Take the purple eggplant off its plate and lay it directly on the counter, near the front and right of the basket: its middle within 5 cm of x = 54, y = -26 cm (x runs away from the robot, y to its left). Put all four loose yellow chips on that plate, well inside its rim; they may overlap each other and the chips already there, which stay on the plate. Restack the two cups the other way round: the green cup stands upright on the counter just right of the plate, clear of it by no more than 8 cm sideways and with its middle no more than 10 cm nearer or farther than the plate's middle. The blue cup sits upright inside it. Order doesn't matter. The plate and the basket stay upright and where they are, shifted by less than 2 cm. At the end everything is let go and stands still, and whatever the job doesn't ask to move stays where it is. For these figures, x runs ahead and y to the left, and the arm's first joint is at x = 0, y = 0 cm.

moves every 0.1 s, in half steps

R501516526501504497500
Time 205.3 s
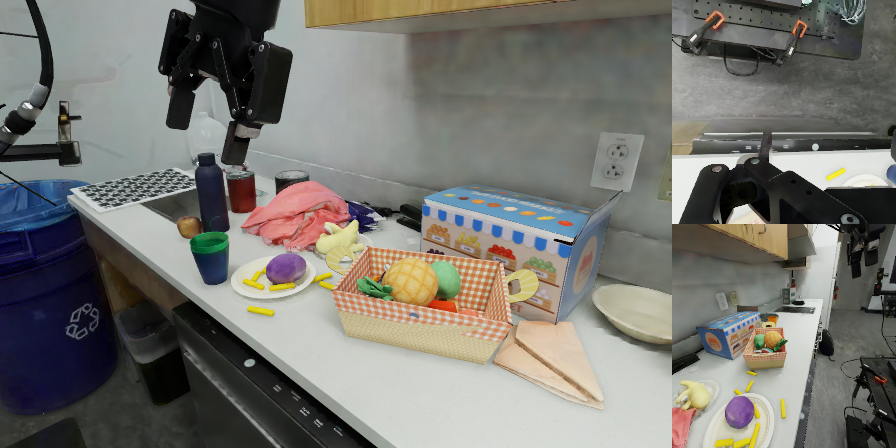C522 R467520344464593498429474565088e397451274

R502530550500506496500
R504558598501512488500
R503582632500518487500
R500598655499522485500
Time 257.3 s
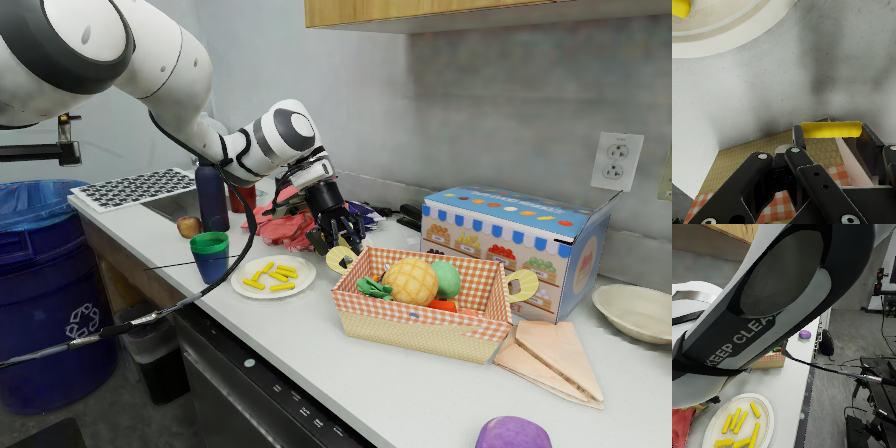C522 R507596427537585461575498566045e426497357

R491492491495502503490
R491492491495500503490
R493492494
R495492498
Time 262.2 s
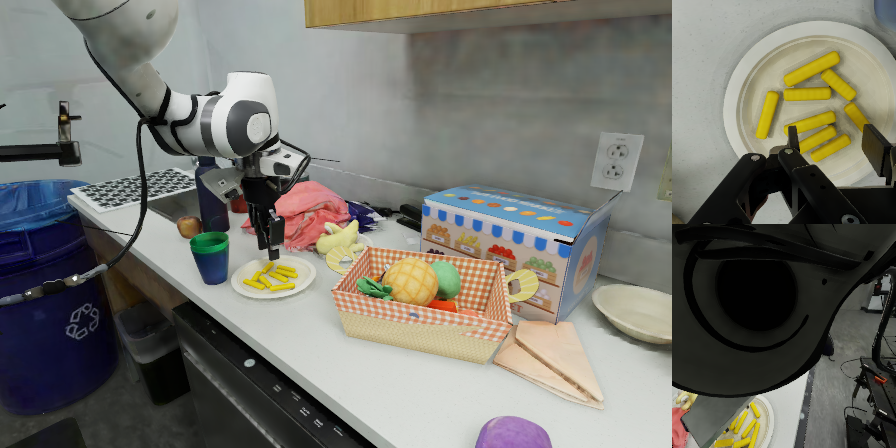C522 R462589438499600504449496586048e427470334

R384376447513494509478
R356410429517492512487
R374452425513492509500
R407480434512494506500
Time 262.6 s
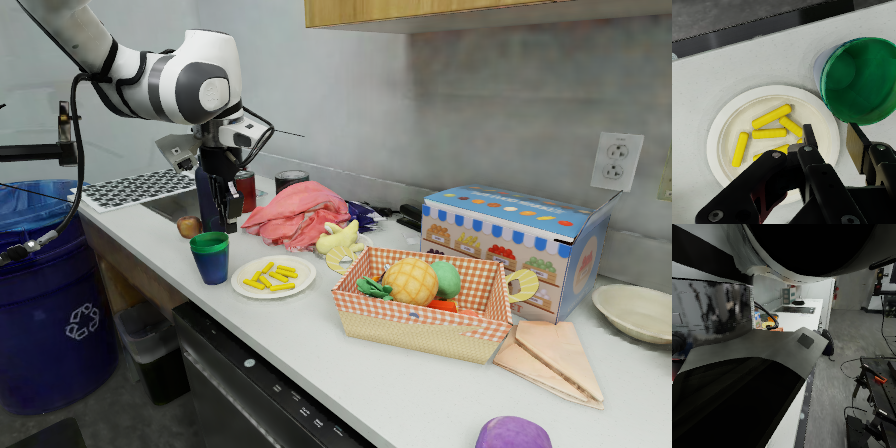C522 R443575434492599511448486584030e420461323

R453496447507496501500
R482502462
R497502475
R501500484
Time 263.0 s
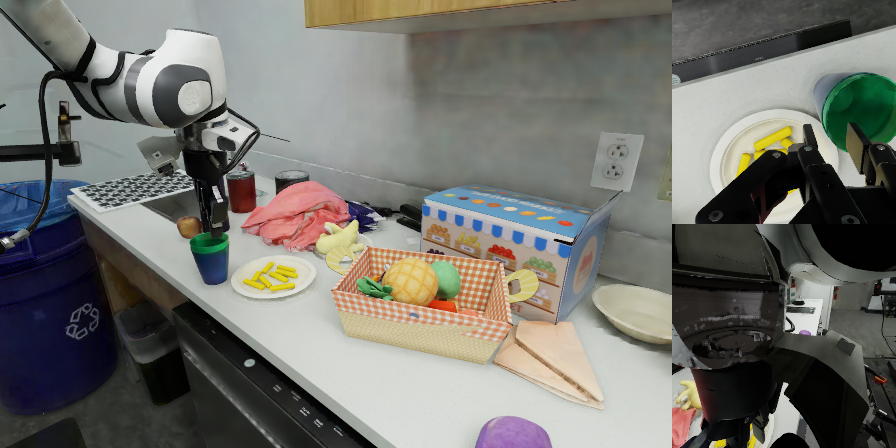C522 R439576430491599512448484584030e417458319

R500498487
R501496488
R502494490
R504496494
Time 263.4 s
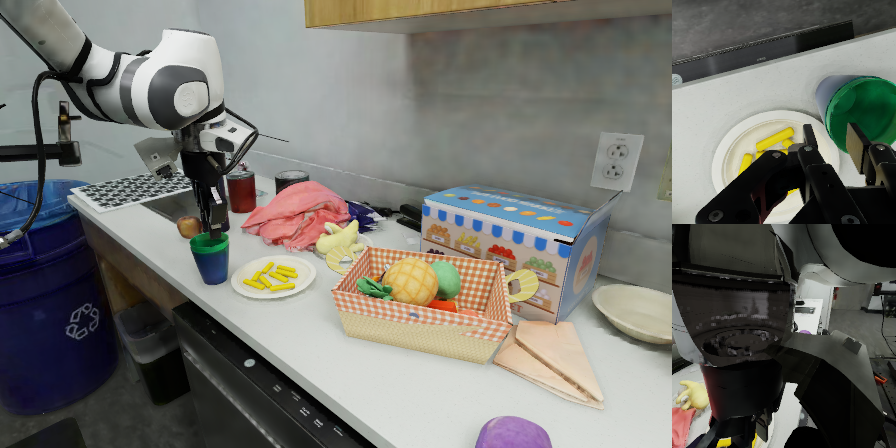C522 R439575428491599513447484583030e417457318

R503498496
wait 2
R499502503
R500502504
R500502504
R500502504
R500502504
R500502504
R500502504
R495518513
R491534522
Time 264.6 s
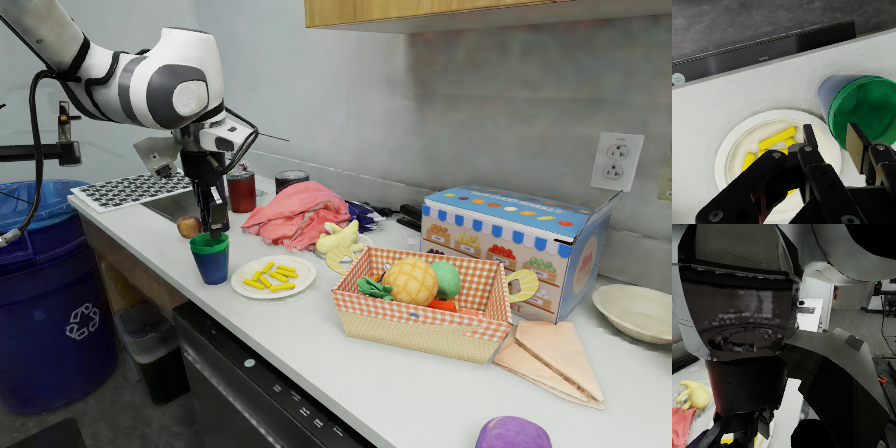C522 R439576428491599514447484583030e417457318

R489548523
R487556524
R492550521
R495540518
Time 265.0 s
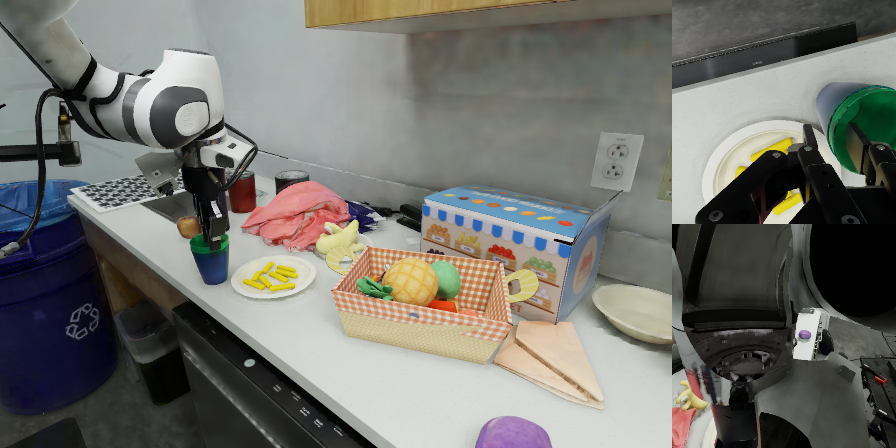C522 R438583430491599514446483583030e418459321

R499526516
R500516513
R502506513
R501502511
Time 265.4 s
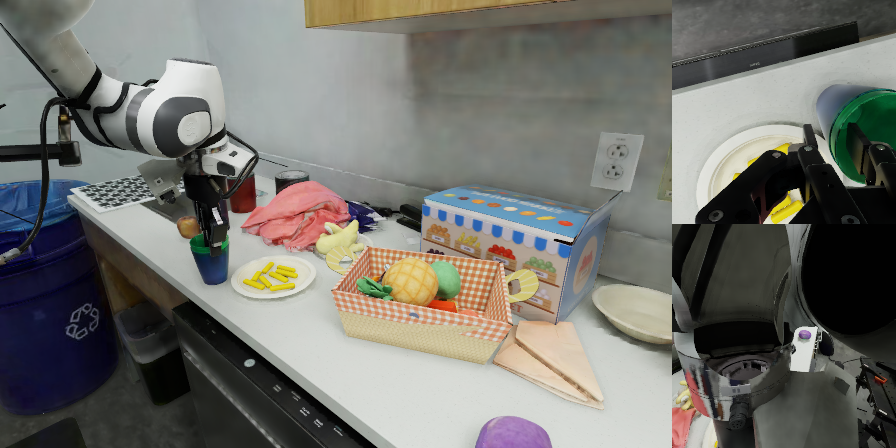C522 R437585430490599514447483583030e419460323

R502500510
R502502508
R502502508
R501502506
R502502504
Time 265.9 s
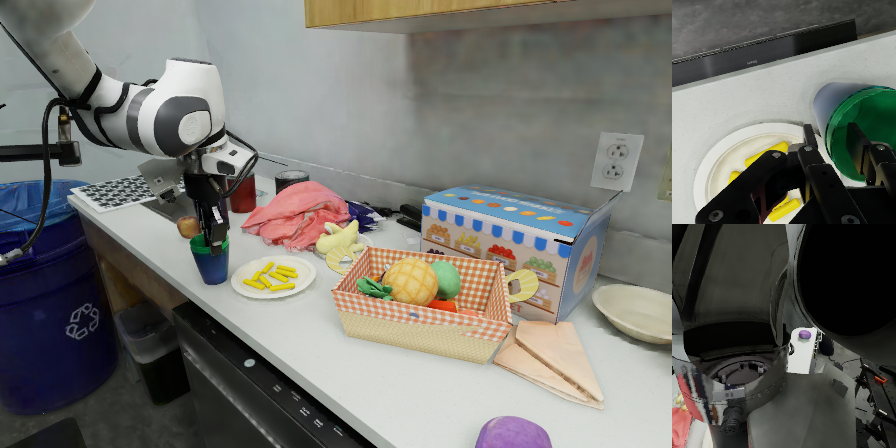C522 R437585432491599514447483583030e419461324

hold
hold
hold
hold
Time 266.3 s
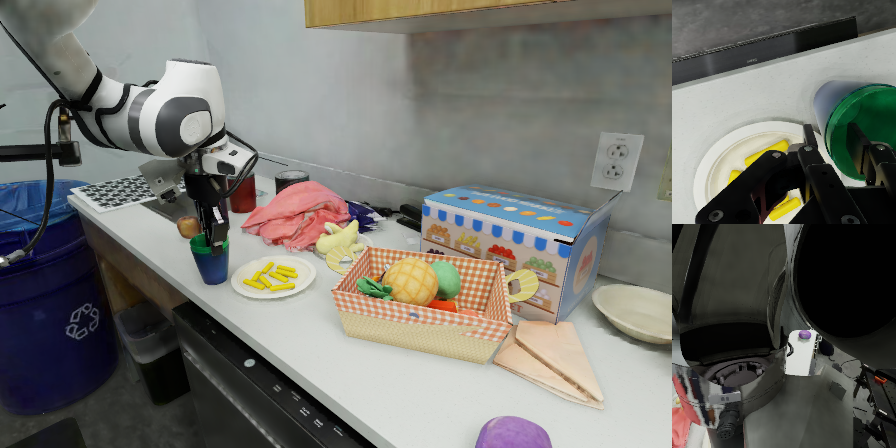C522 R438586432491599514447484583030e419461324

hold
hold
R499500498500500500470
R498500496500500500470
R499500498500500500474
